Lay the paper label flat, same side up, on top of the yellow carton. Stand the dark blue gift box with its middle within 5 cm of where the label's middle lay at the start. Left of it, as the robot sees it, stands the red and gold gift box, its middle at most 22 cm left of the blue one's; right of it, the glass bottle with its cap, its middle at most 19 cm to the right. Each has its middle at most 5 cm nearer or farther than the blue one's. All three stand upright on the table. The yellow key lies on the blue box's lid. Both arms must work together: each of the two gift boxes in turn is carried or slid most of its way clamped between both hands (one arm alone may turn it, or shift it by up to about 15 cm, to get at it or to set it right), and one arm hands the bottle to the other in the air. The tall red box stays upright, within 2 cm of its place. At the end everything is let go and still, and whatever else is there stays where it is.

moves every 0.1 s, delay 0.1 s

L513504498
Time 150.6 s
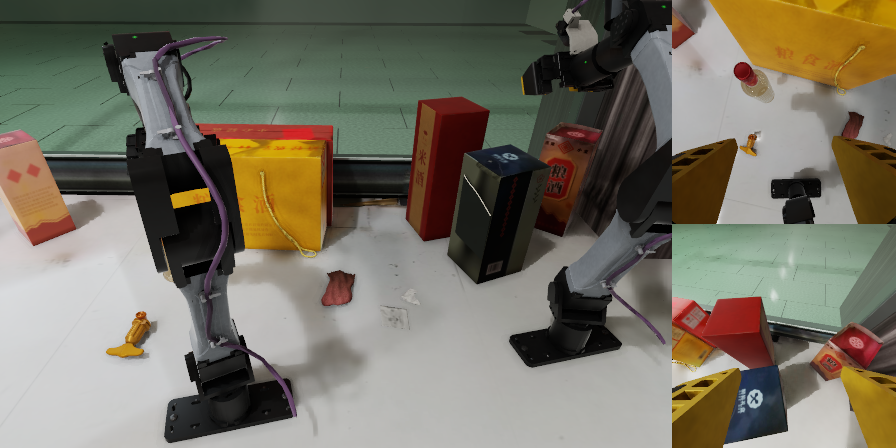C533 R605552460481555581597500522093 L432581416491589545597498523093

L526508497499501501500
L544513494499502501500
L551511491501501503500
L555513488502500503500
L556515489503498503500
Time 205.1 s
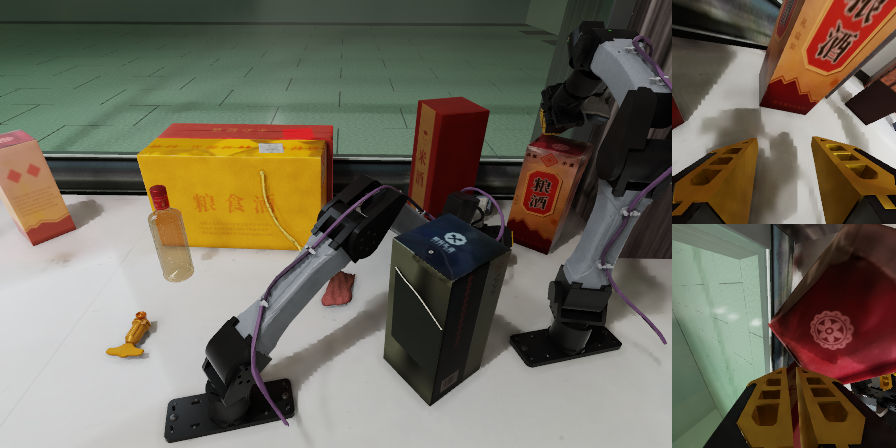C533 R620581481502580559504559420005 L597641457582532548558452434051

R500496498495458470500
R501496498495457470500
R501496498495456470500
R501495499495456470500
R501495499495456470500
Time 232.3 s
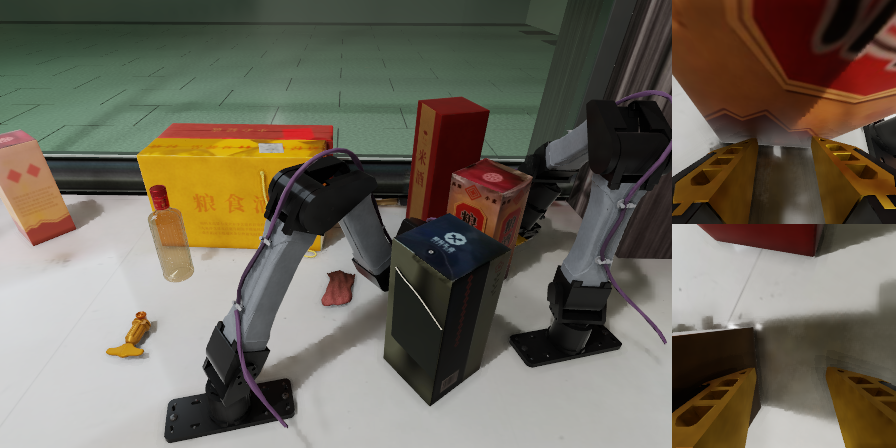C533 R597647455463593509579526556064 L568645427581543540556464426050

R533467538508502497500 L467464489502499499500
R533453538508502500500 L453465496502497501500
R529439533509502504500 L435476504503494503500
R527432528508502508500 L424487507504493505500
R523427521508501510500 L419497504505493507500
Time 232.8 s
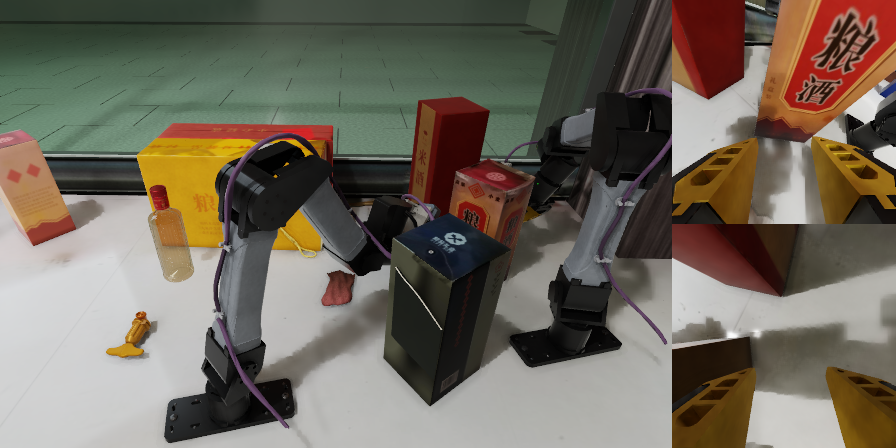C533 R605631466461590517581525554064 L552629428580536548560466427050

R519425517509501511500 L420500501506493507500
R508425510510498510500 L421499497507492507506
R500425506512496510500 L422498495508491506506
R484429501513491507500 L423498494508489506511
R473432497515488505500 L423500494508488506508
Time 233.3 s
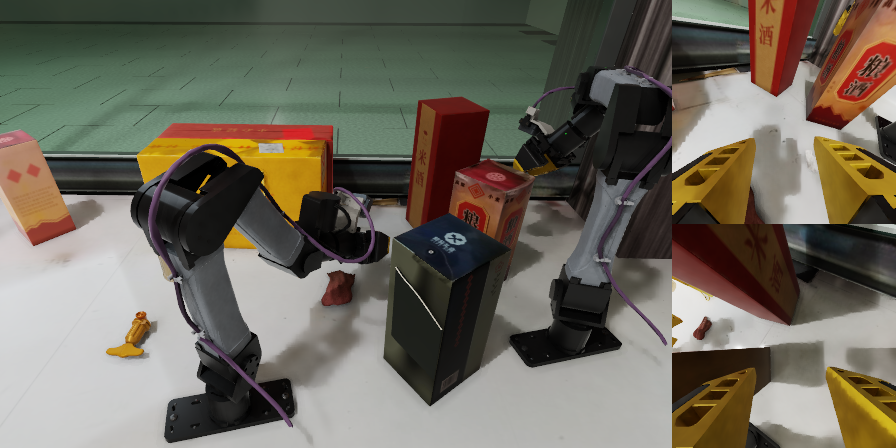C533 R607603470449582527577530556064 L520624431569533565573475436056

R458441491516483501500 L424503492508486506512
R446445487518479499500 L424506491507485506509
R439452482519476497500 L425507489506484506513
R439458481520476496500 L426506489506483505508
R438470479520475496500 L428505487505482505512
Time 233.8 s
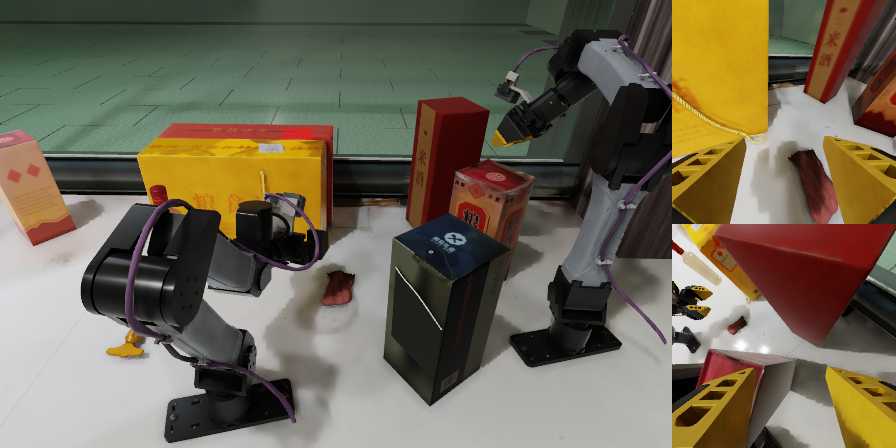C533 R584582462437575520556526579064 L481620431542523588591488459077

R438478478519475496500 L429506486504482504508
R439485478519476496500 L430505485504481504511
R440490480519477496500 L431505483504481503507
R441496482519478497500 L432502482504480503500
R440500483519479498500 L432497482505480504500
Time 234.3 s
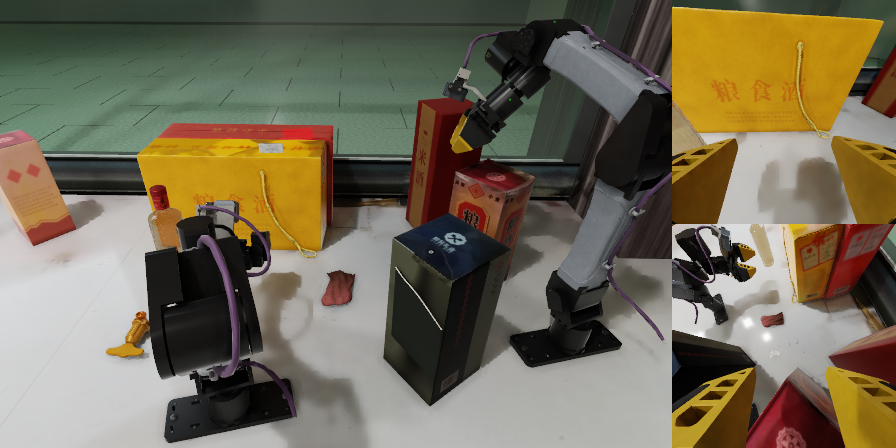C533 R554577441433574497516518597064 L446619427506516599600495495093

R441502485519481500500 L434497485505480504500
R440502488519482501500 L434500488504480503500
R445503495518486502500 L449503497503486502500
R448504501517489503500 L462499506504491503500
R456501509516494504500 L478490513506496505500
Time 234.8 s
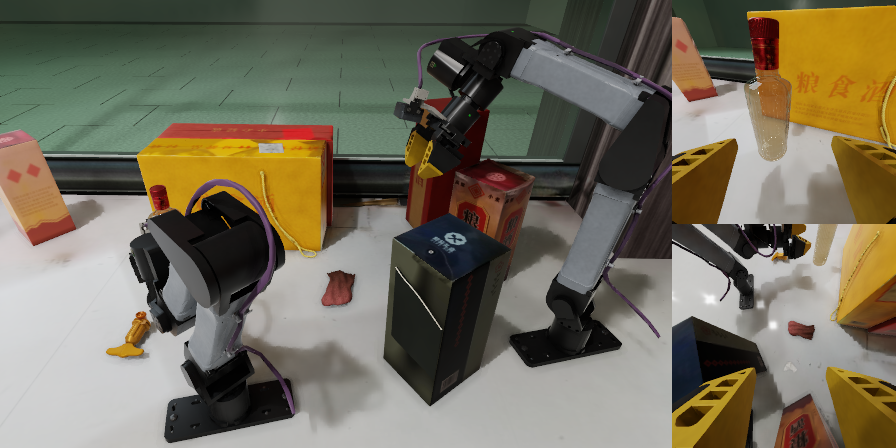C533 R533580421440577479480511597064 L418622421474515595596495527093

R461498513515496506500 L484489515506498506500
R470494521514500506500 L492491510505499505500
R477491526513503507500 L495493506504499503500
R481488529513505507500 L498493504503499502500
R483487529513505508500 L499496503
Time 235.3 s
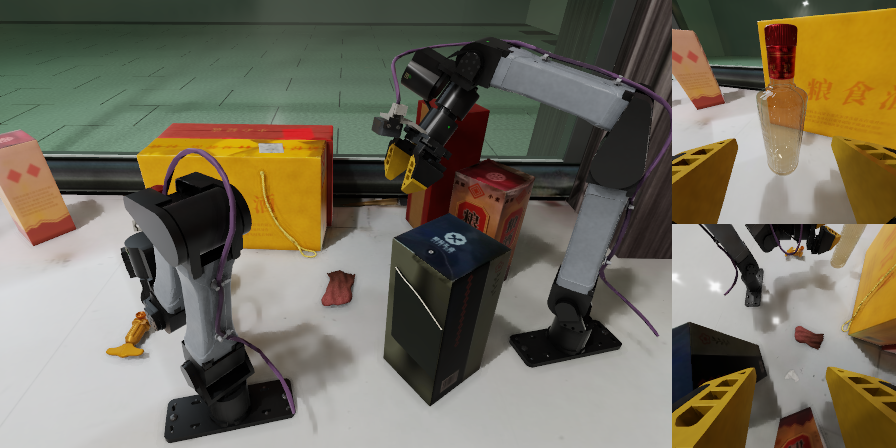C533 R526584416443579475471509595064 L413621424471510595596498529093

R483487529513505508500 L500499503
R483487528513504508500 L500501503
R484488528512504508500 L500501503
R484488527512504507500 L501501503
R484488527512504507500 L501502503
R484488527512504508500 L501502503
R484488527512504507500 L501502503
R484488527512504507500 L501502503
R484488527512504507500 L501502503
R484488527512504507500 L501502503
R484488527512504507500 L501502503
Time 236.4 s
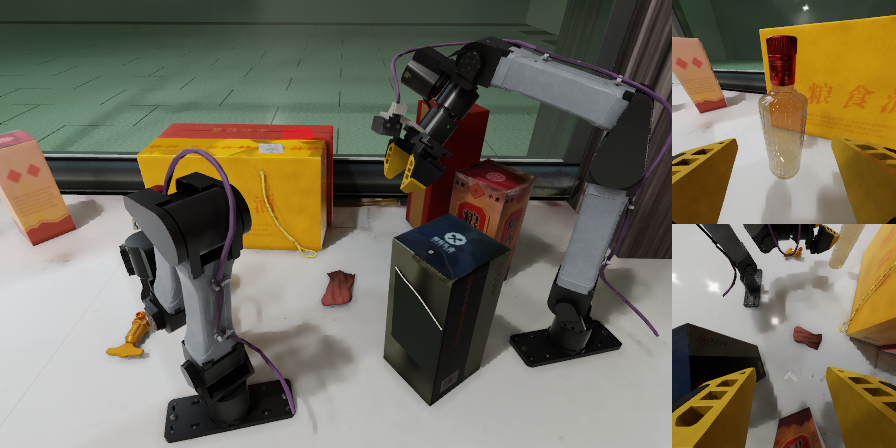C533 R526583417443578476471508596064 L413620424471508595596499530093

R486490525511504507500 L500502503
R489493519508503506500 L501502503
R492495513506502504500 L500502503
R493496511504502504500 L500502503
R494496510504501503500 L500502502
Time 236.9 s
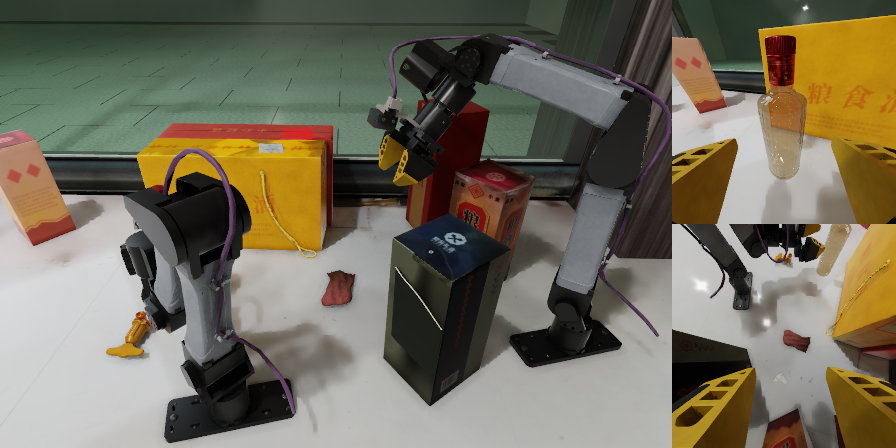C533 R523581420440578483473500596064 L413620424471508595596499529093

R494496509503501503500 L499502502
R495496508503501503500 L499502502
R495497508503501503500 L500502502
R495497508503501503500 L500502502
R495497508503501503500 L499502502
R496496508503501503500 L497508509499502498500
R495497508503501503500 L494513516499505498500
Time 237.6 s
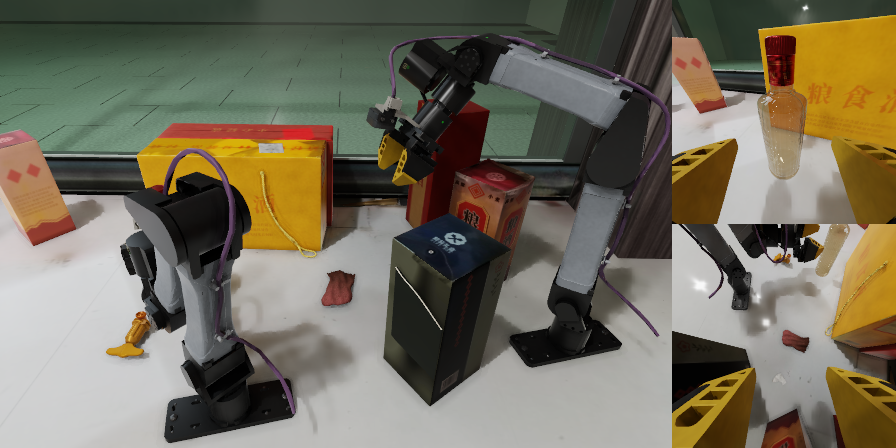C533 R523581421439578483473500596064 L413620424471508595596499529093

R496497507503501503500 L492517524500507498500
R497497506502501503500 L493513527502508500500
R497498506502501502500 L496506528503508501500
R498498505 L499502528504507502500
R498498505 L501500524503505502500
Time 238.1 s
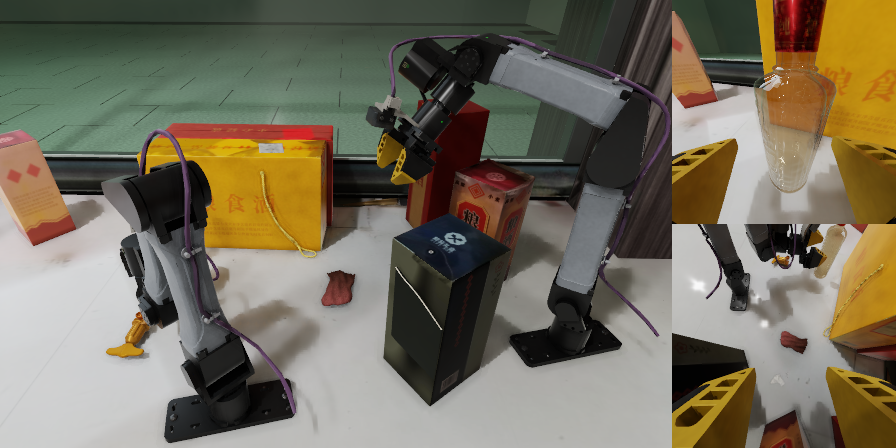C533 R522581421439577484473499596064 L408627433475511596597497526093

R498498505 L502503520502504500500
R498498505 L502503512
R498498505 L502503506
R498498505 L502504503
R498499504 L502505502
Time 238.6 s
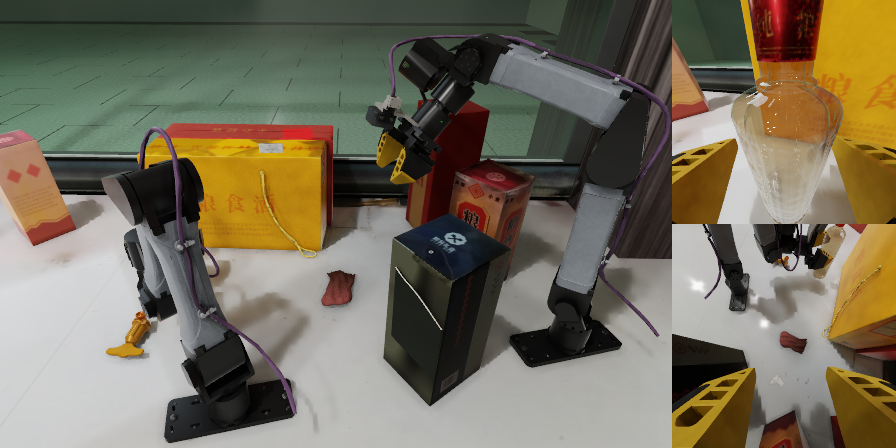C533 R522581422438577485474498596064 L408627438478508597598499522093

R499499502 L502506502499501498491
L502506502499500498491
L502506502499501498482
L502506502499501498482
L502507502499500497482
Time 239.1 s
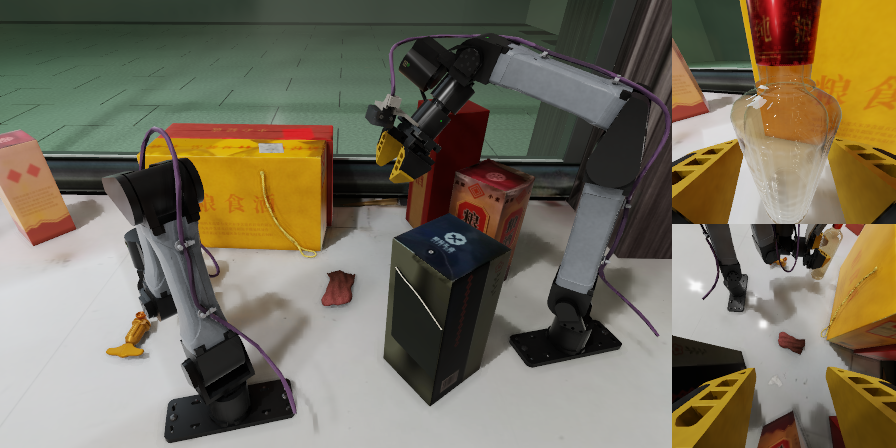C533 R522581422438577486474497597064 L408626438478507597598500522074

L501507502499500497482
L501507501499500497482
L501507501499500497491
L501507501499500497491
L501507501499500497491
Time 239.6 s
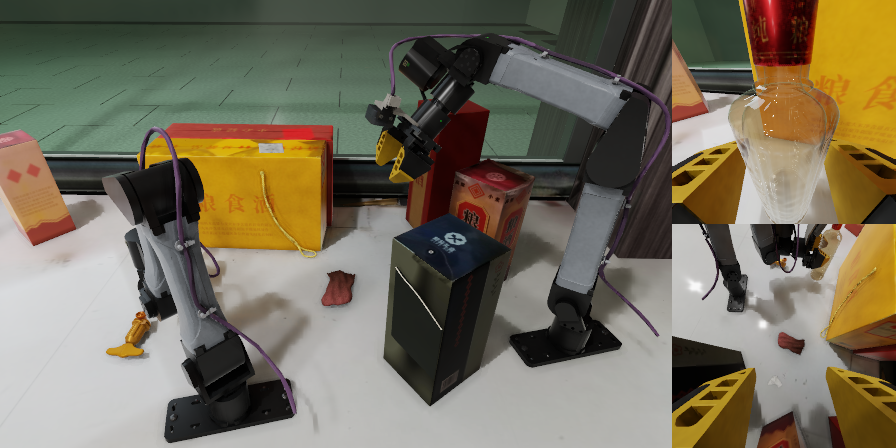C533 R522580422437577486474497597064 L408626438479507597598500521068

L501507501
L501507501
L501506501498500498490
L501506501498500498490
L501507501497501498490
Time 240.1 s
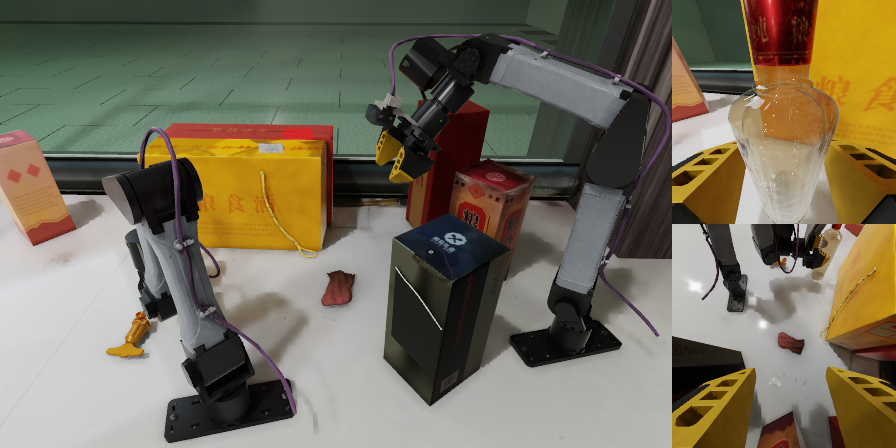C533 R522580422437577486474497597064 L408626439478506597598499522068

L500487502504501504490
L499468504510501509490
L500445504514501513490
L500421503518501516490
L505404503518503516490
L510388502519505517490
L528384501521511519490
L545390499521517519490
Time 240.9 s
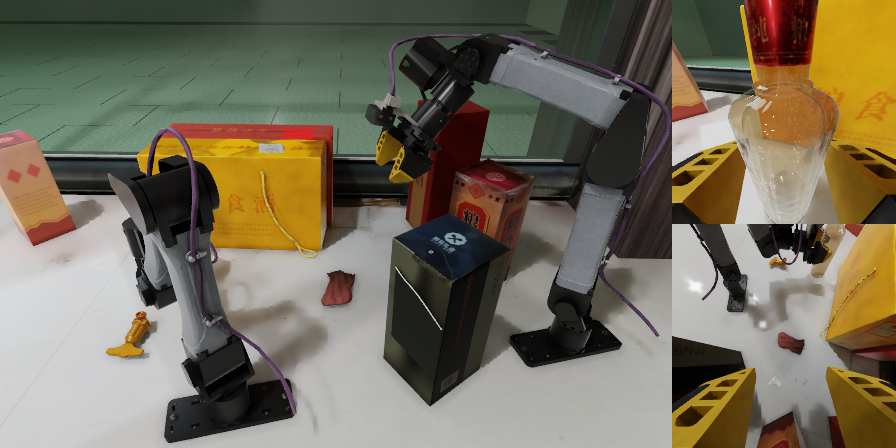C533 R522580422437577486474497597064 L409619439479509597598497521068

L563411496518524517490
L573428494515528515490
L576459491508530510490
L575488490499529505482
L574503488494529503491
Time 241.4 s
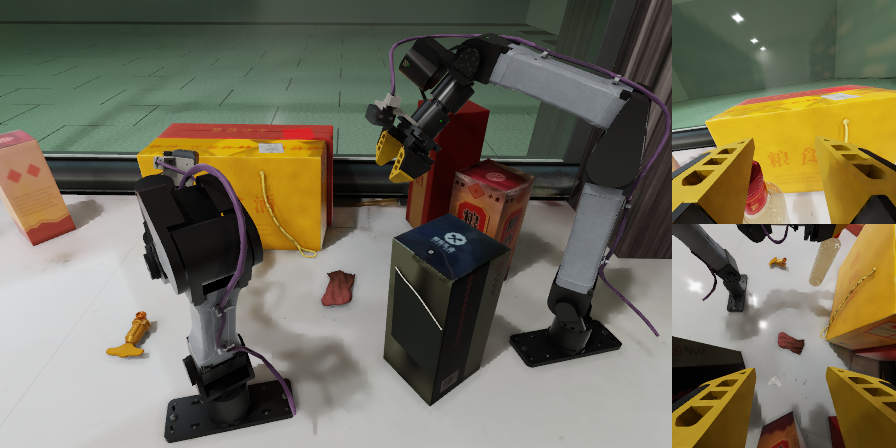C533 R522580422437577486474497597064 L432590438507487599599512494054

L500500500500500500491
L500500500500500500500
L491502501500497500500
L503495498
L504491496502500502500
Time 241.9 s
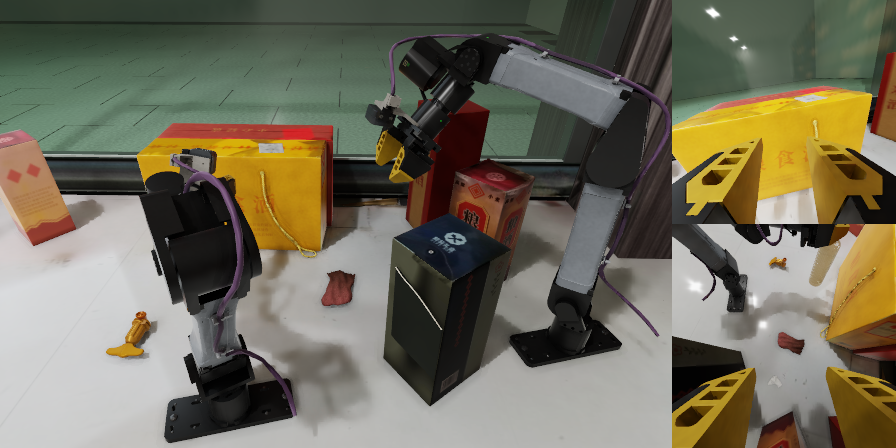C533 R522580422437577486474497597064 L440591439519489598598511483041

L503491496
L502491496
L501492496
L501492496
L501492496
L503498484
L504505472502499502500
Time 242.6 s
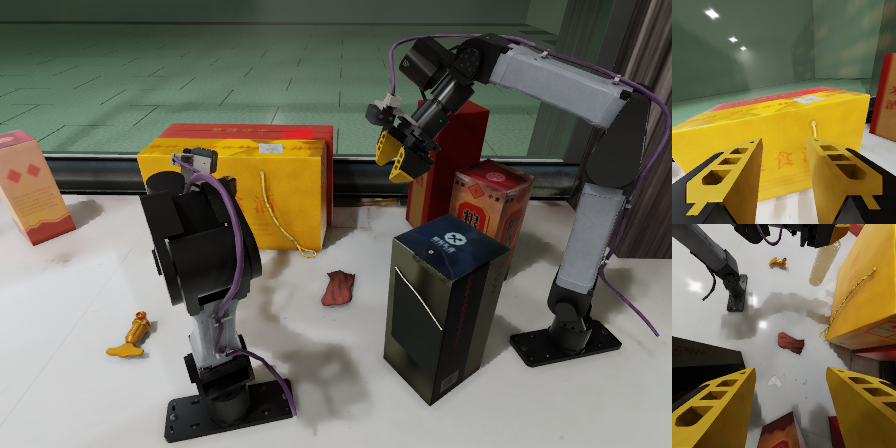C533 R522580422437577486474497597064 L441590439519488597598512482041

L497521459500497501504
L490534452497495499500
L476545456494493497525
L469549461492493497523
L464551470491494495534
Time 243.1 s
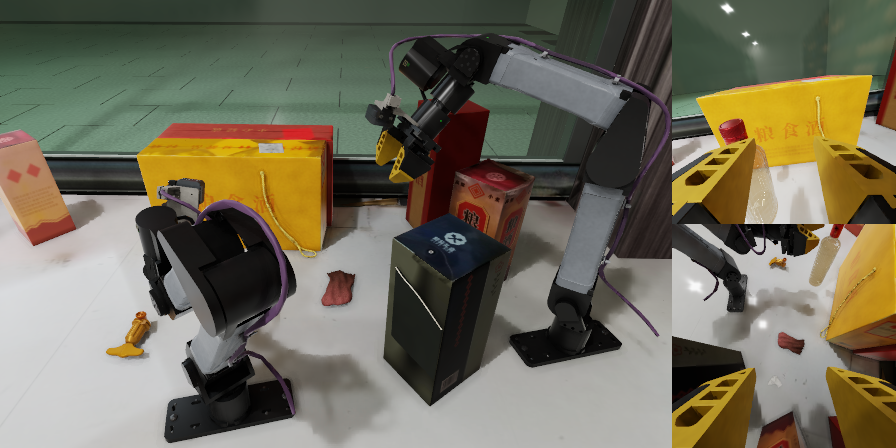C533 R522580422437577486474497597064 L433601424507492599599509494061

L465552475490495495523
L477541489493499497516
L486527499496501501505
L497511511500503506500
L498501518502502508500
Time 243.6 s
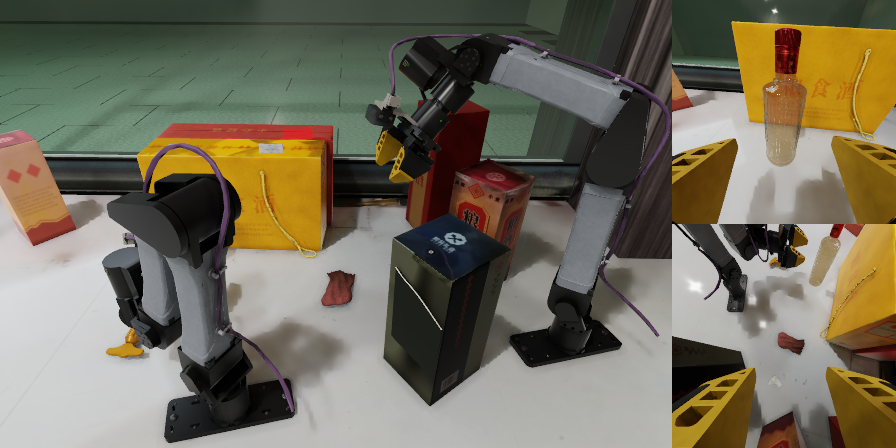C533 R522580422437577486474497597064 L419622418496506600600492505093

L500493515503502509500
L498492508503500508500
L496492501502498507500
L497495500501499506500
L498496500501499505500
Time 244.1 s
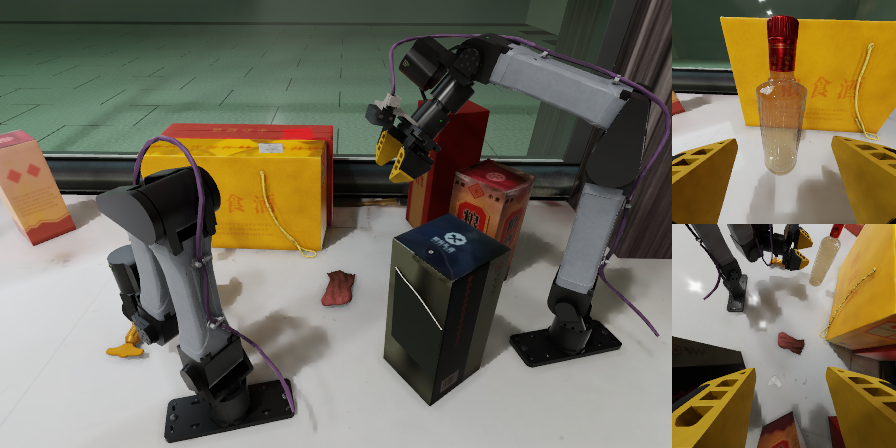C533 R522580422437577486474497597064 L419623422499506600600495502093

L499496500501500505500
L499496500501500505500
L500497500500500504500
L500497500500500504500
L499497500500500504500
L499497500500500504500
L499497500500500504500
L500497500500500504500
L500497500500500504500
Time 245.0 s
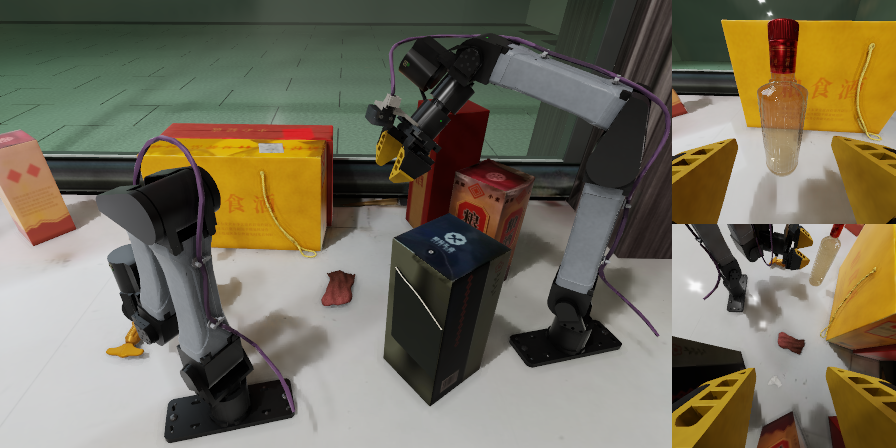C533 R522580422437577486474497597064 L419623422498505600600496502093

L500498499500500503500
L500498499
L500498500
L500498499
L500498499
L500498499
L500498499
L500498499
L500498500
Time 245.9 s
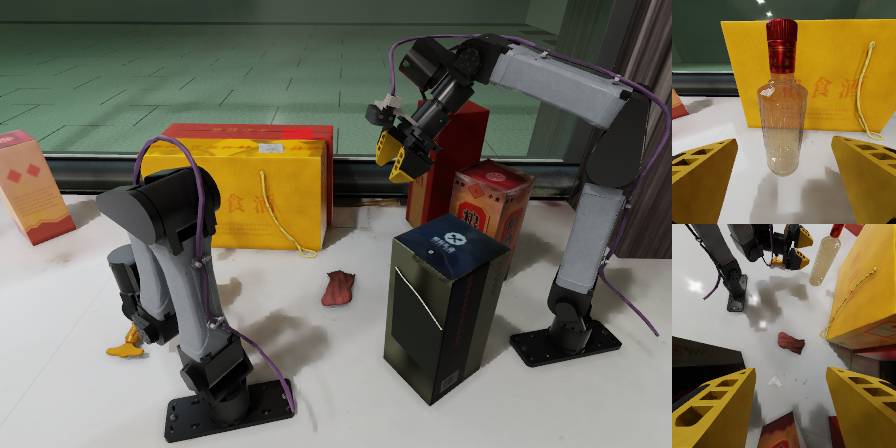C533 R522580422437577486474497597064 L419623422498505600600498502093

hold
hold
hold
hold
L499503508
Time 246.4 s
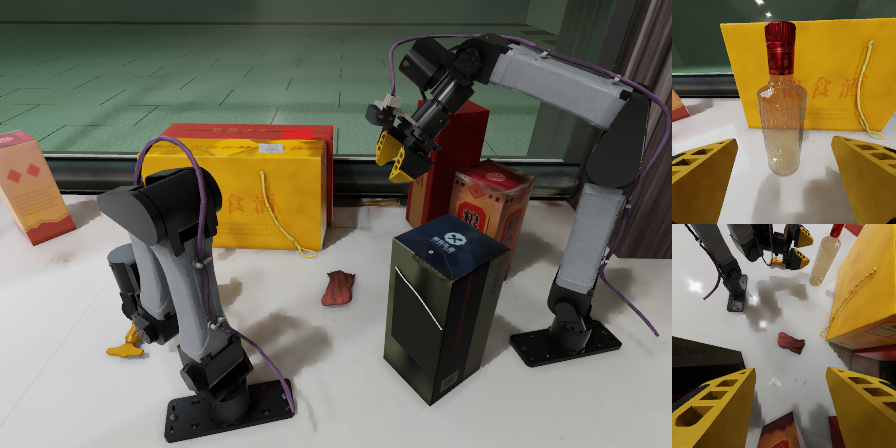C533 R522580422437577486474497597064 L419622422498505600600499502093

L498508517499501499500
L498510526
L497510531
L497506530
L496504529500498501500
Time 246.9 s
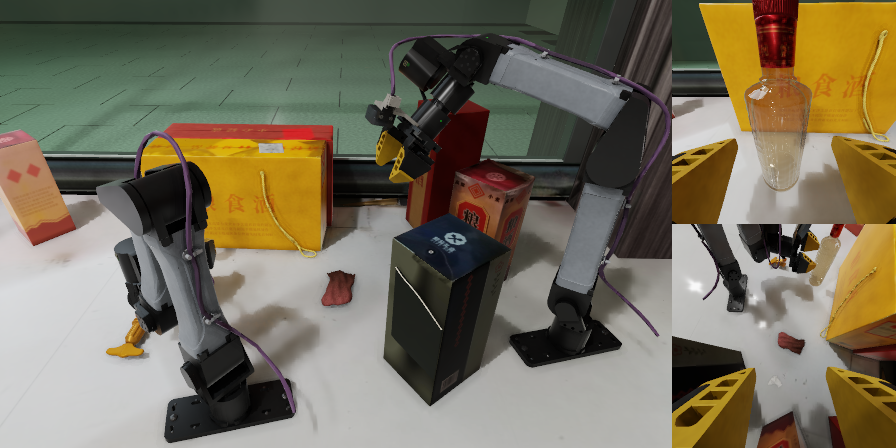C533 R522580422437577486474497597064 L419625429501507600600498499093

L495503523
L495503519
L496508510499497498500
L497510504498498498500
L498510501498498497500
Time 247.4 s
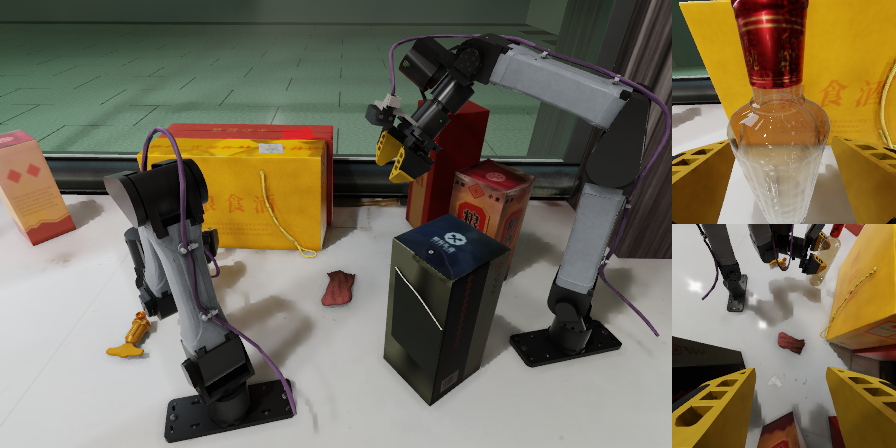C533 R522580422437577486474497597064 L418624439501506600600501499093

L499508501
L499508501499499498491
L499508501499500498491
L500507501499500498482
L500506501499500498482
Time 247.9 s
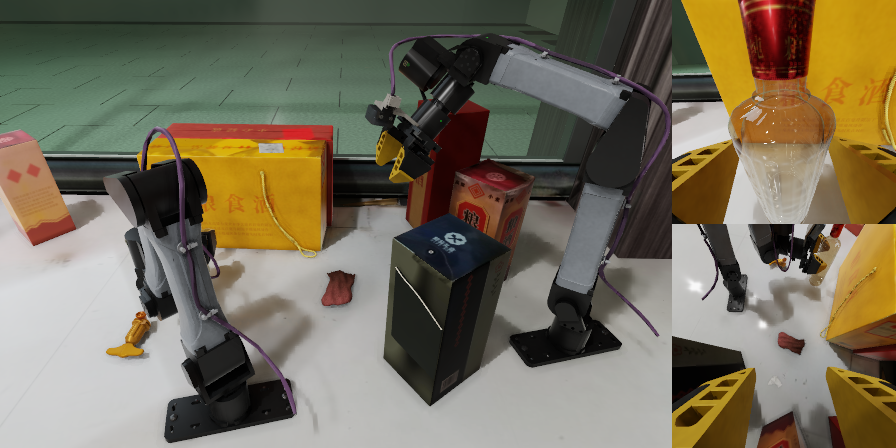C533 R522580422437577486474497597064 L418625439500506600600500500081

L500505501499500498482
L500505501499500498482
L501505500499500498482
L501505500499500498491
L501505501499500498491
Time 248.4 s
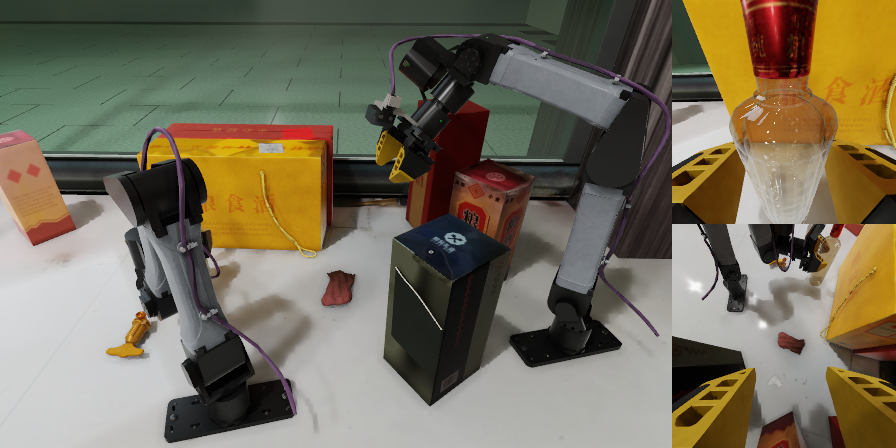C533 R522580422437577486474497597064 L418625439499506600600500501068

L501505501499500498491
L501505500
L501505500
L501505500
L501505500
L501505500
L500489502505501503490
L499473503511501509490
L499452503515501512490
L499431503518501515490
L503415502518502515490
L506400502519503516490
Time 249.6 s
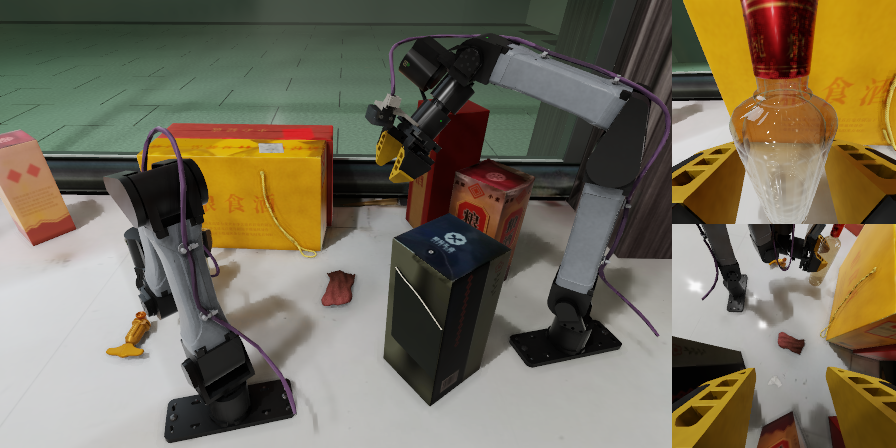C533 R522580422437577486474497597064 L418625439499507600600499501068

L523395500520509517490
L538401499520514517490
L554420495517520515490
L565436493514525513490
L569445490514526512490
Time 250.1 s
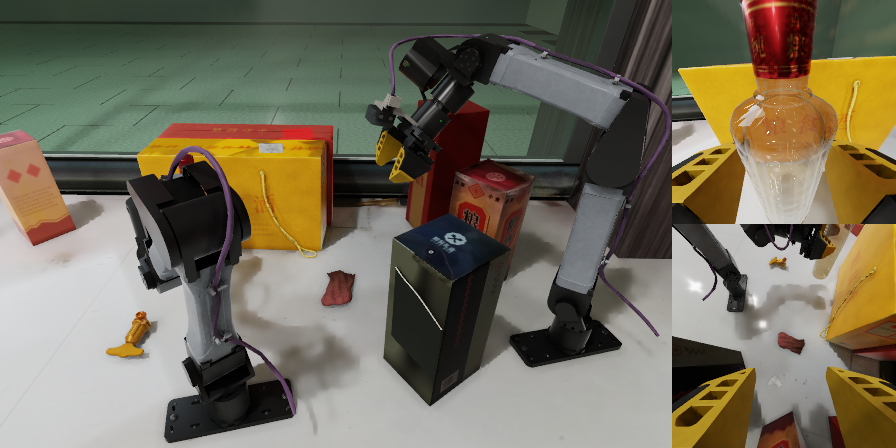C533 R522580422437577486474497597064 L426607438507504600600502493068

L571448487515527512490
L571449483517527512490
L571452480517527512490
L570454478518526511490
L569454477518526510490
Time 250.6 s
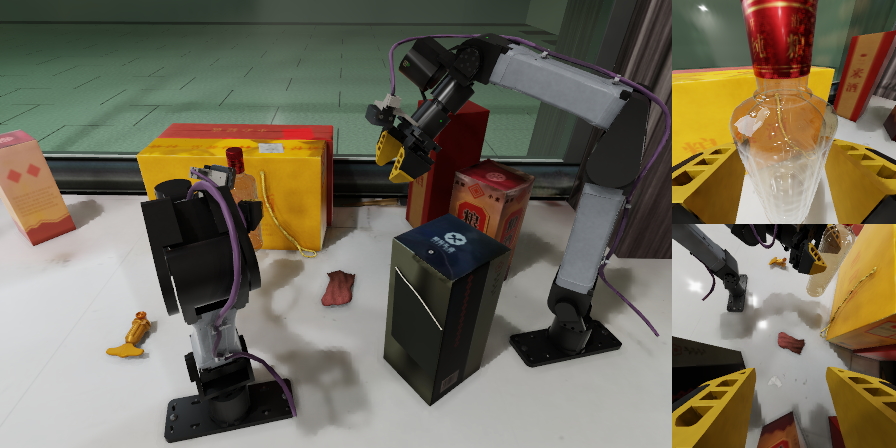C533 R522580422437577486474497597064 L455602436541506591591500459068

L568455476519526508490
L566455475520525507490
L564455475521525505490
L563455474522525504490
L562455474523525502490
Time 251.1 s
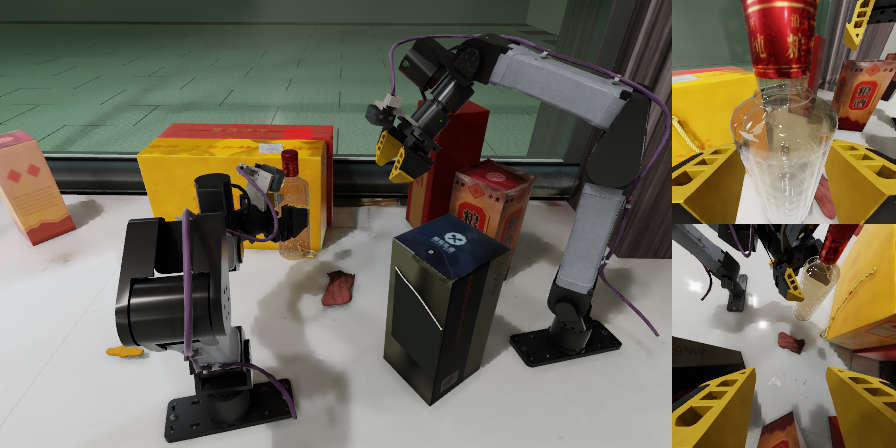C533 R522580422437577486474497597064 L482602429569508572573499431068

L561455474524524500490
L559457478524523499490
L556460482524521497490
L548460489526517495490
L542456494528513493490
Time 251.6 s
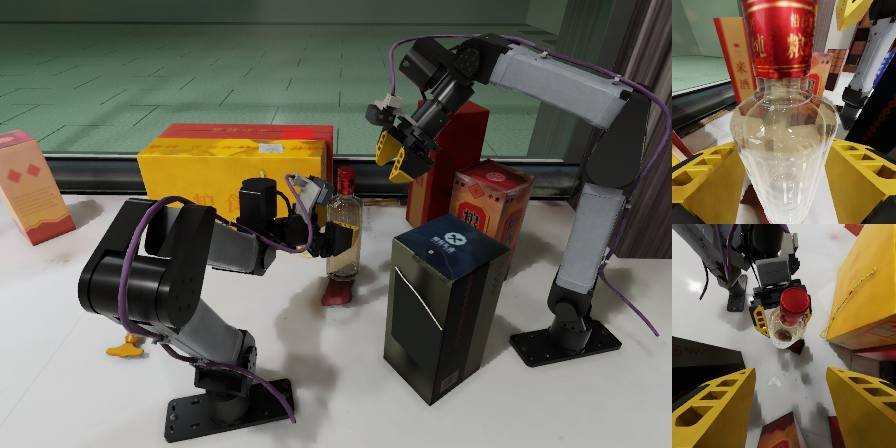C533 R522580422437577486474497597064 L508607419589512544545494411068

L532449499531510491490
L525443501533508489490
L515434503535505488490
L508428504535503487490
L505427504534502487490
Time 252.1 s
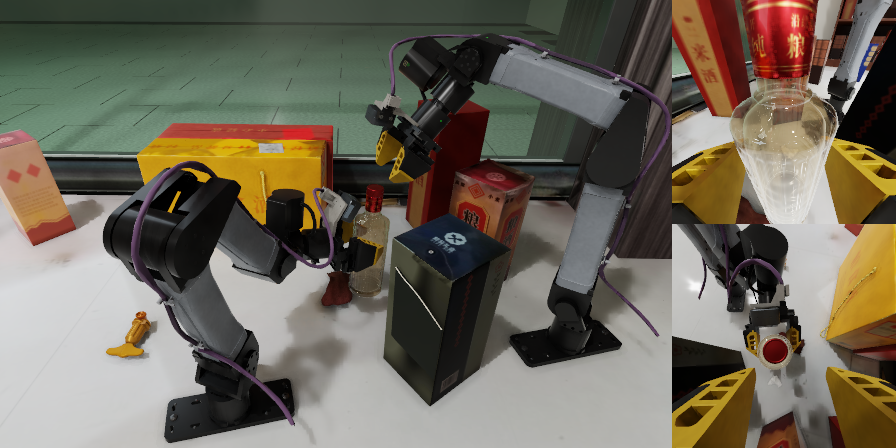C533 R522580422437577486474497597064 L519613416593514534535493407068

L504430504533502488490
L503433503531502489490
L503435503530502489490
L503435503529502489490
L503435503529502489490
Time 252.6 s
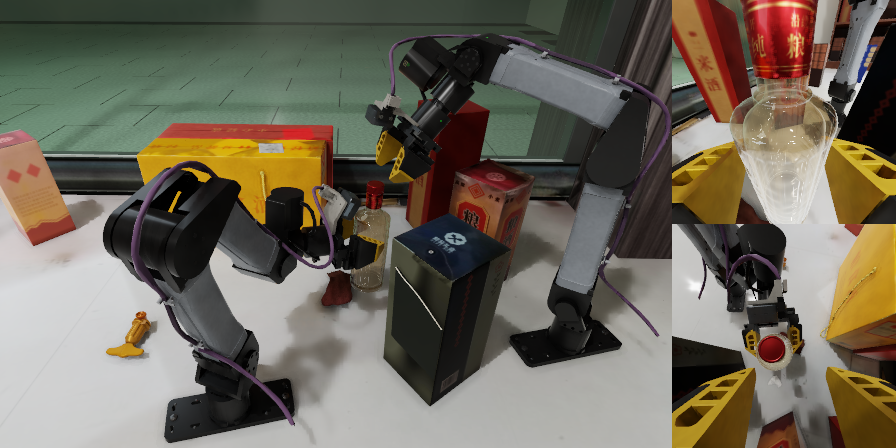C533 R522580423437577486474497597064 L519611417593511535535497406068

L503436503529502489490
L503436503529502489490
R498509497499501501500 L503436503529502489490
R497518493 L503436503529502489490
R494525489498501502500 L503437503528502489490
R489523489499502504500 L503439502527502490490
R483520489500501505500 L502444500525502491490
R479518491501501506500 L502447499524502491490
